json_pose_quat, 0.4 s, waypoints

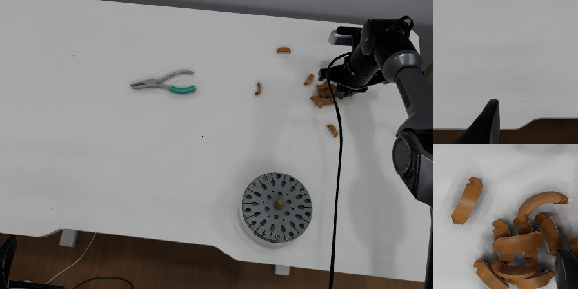R 515 -243 28, 5 0 -100, 7 -100 0, 10. L 90 322 279, 74 6 -68, 3 -100 -5, 100. Camera 84 -7 787, 33 4 -94, 12 -99 0
{"right": {"position": [0.515, -0.243, 0.028], "rotation": [0.001, -0.999, -0.035, -0.024], "gripper": 0.010}, "left": {"position": [0.090, 0.322, 0.279], "rotation": [0.029, -0.915, -0.006, -0.402], "gripper": 0.100}}

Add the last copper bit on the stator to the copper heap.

{"right": {"position": [0.514, -0.243, 0.028], "rotation": [0.002, -0.999, -0.038, -0.024], "gripper": 0.032}}
